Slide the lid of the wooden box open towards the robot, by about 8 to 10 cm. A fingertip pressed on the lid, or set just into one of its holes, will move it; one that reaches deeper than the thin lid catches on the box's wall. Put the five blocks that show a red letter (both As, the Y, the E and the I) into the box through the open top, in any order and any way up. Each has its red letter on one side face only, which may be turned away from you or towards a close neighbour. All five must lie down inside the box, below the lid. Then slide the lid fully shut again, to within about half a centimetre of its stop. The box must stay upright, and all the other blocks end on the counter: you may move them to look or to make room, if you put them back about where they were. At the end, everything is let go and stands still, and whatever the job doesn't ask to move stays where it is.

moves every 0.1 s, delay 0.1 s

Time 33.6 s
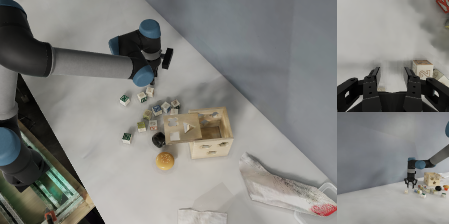C557 R481763461500600500476500403040

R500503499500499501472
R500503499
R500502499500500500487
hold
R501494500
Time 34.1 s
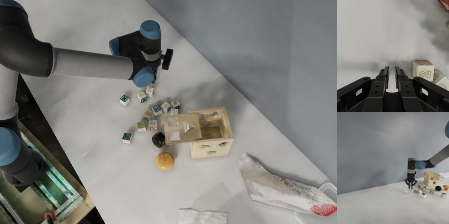C557 R481764461500600500477500403012

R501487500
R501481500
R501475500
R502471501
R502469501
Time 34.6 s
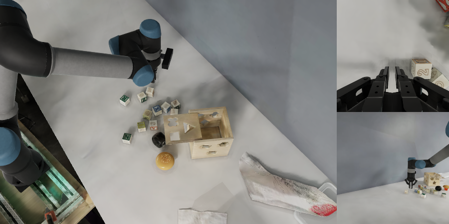C557 R481762461499600500476499403012

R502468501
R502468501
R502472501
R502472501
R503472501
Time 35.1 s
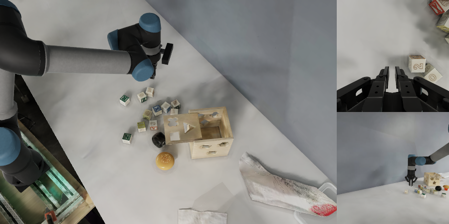C557 R481755461499600499476499403012

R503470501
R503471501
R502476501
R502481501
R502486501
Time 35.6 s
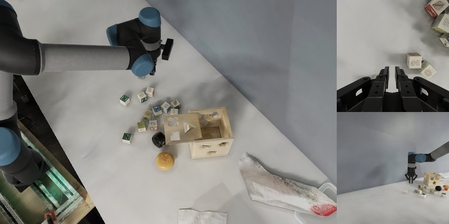C557 R481749461499600499476499403012

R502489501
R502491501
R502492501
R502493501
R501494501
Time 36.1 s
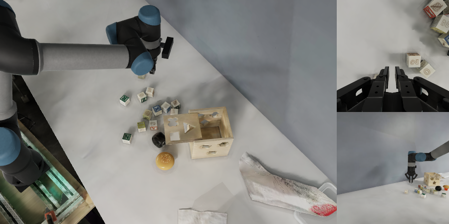C557 R481747461499600500476500403012

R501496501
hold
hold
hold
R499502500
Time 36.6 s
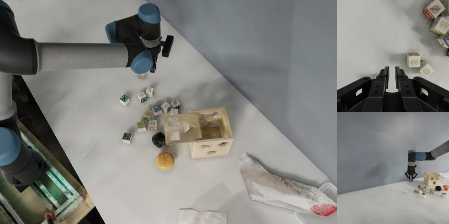C557 R482746461500600500476500403012

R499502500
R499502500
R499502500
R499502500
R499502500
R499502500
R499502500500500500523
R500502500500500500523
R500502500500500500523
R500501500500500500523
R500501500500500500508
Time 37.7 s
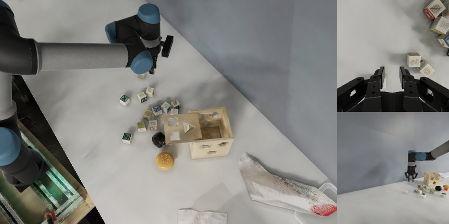C557 R481746461500600500476500403035

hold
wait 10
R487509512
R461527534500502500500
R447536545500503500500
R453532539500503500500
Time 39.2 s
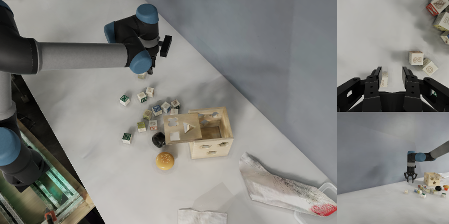C557 R477750465500600500476500403035

R466523528
R480513515
R490507507
R495503503
R498502501
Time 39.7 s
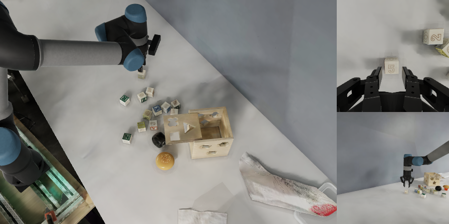C557 R468755472500600500474500404035

hold
hold
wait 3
R501505500500499500505
R500511500500498500505
R500517500500497500505
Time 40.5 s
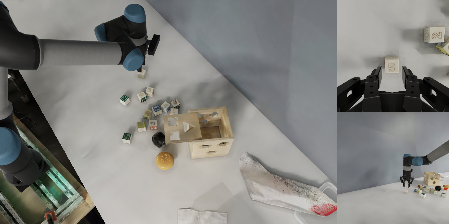C557 R468756472500600500474500403035

R500521500500497500505
R500521500500497500500
R500520500
R499519500500497500500
R499514500
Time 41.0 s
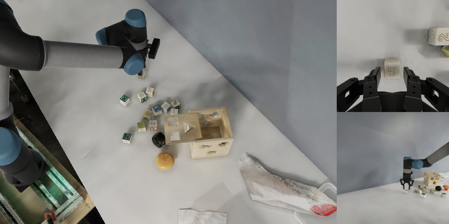C557 R468762472500600500476500403040

R499510500
R500506500
R500503500
R500501500500500500472
R500499500500500500472
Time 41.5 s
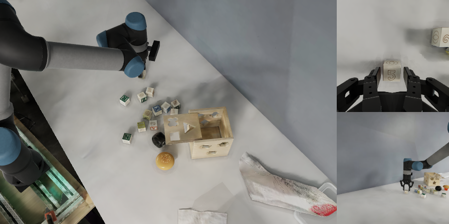C557 R468765472500600500478500403040

R500499500500500500472
hold
R500499500500500501484
R500499500500500500484
R500493500500500500484
R500487500
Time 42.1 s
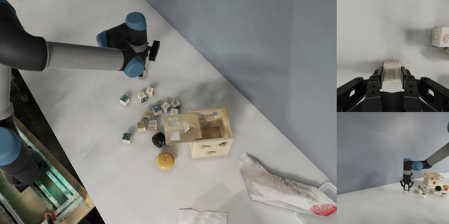C557 R468764472500600500478500402028

R500481500
R501476501
R502473501
R502471502
R502470502
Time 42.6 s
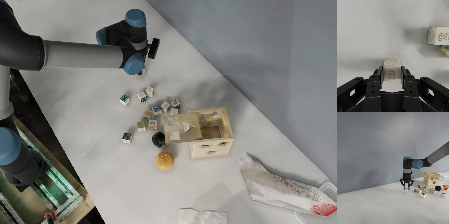C557 R467760472499600499478499403028

R502470502
R502474501
R502474501
R502475501
R502479501
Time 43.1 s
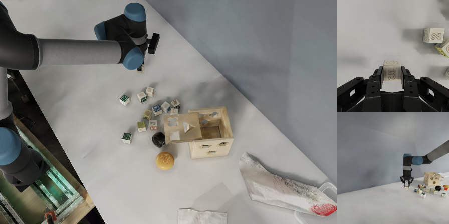C557 R467753472499600499478499403028

R502484501
R502488501
R502491501
R502493501
R502493502
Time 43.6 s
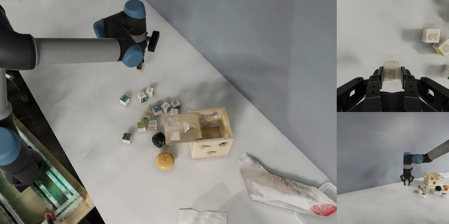C557 R467751472499600499478499402028

R502494501
R501496501
R501497501
hold
hold
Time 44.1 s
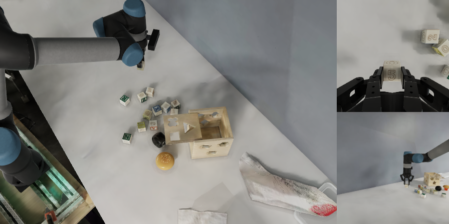C557 R468749472500600500478500402028

hold
hold
R499502500
R499502500
R499502500
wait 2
R502501498
R507499496500498501490
R517496491500495501490
R528492485500492501490
R540488478500488500490
R552484471500485500490
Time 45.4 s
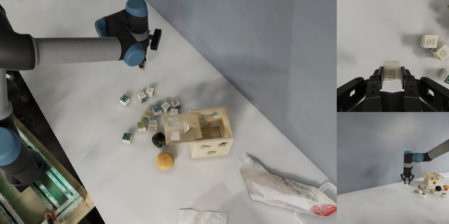C557 R472748470500600500482500402028

R561481463500482500490
R570478455500479500490
R575475447500477500490
R580472439500475500490
R581470431500473500490
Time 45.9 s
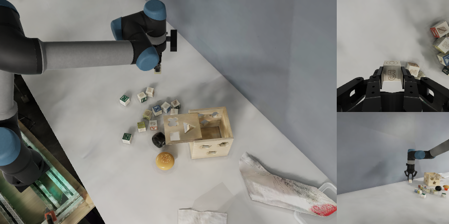C557 R491741458500600500503500400028

R582469424500472500490
R580468417500472500490
R577468412500471500490
R573468408500471500490
R567468406500472500490
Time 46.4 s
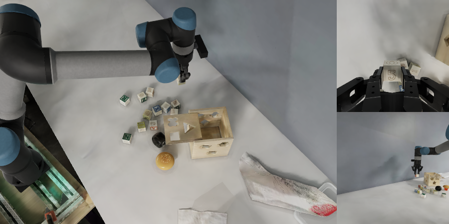C557 R515731435500600500532500405028

R561469406500473500490
R554471407500474500490
R547473411500476500490
R540475417500478501490
R533478425500480501490
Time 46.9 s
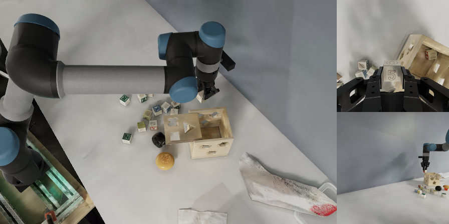C557 R531722408500600500556500417028

R527482435500483501490
R520486447500486500490
R514490461500490500490
R509494474500494500490
R506497484500497500490
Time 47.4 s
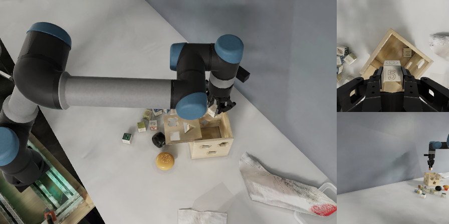C557 R538717392500600500568500427028

R503499491
R502500494
R502501496
R501501497
R501501497
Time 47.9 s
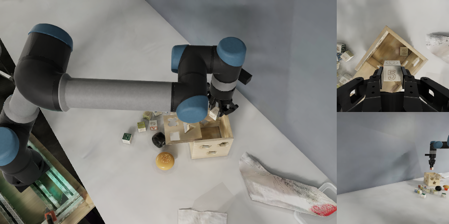C557 R539717390500600500569500428028

R501501498
hold
hold
hold
hold
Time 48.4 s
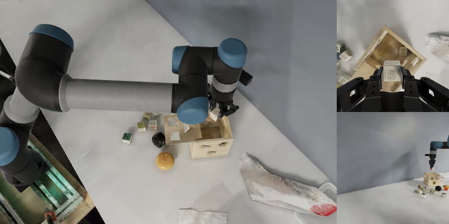C557 R539717389500600500569500428028

hold
R500506501
R500512502501500499490
R501518502502500498490
R501522502502500497490
R501523502503500497490
R500523502503500497490
R500522502503500497490
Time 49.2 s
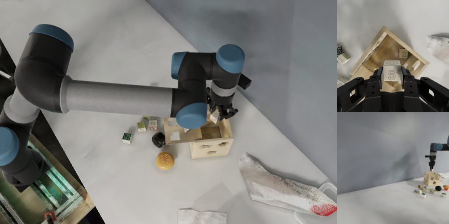C557 R540723389502600502569500428028

R500522502503500497490
R500518502503500497490
R500518502503500497490
R500518502503499497490
R500519502503499497490
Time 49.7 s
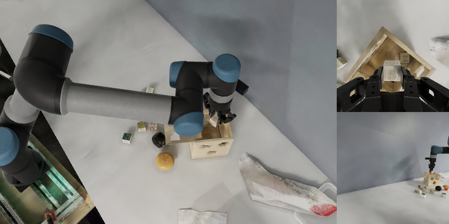C557 R540730390504600505569501428028

R500520502503500497490
R500521502503500496490
R500521502503500496490
R500522502503500496490
R500522502503500497490
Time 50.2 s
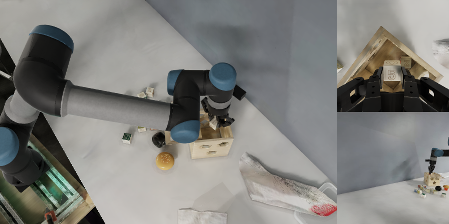C557 R541737390508599508569501428028

R500517502502500497490
R500518502502500497490
R500520502502500497490
R500516501
R500518502503500498490
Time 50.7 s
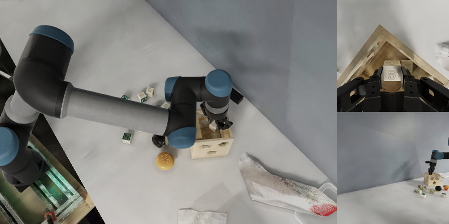C557 R541743391511599510569500428028

R500520502503500497490
R501523503504500497490
R501525503504500496490
R501526504505500496490
R501525504505500496490
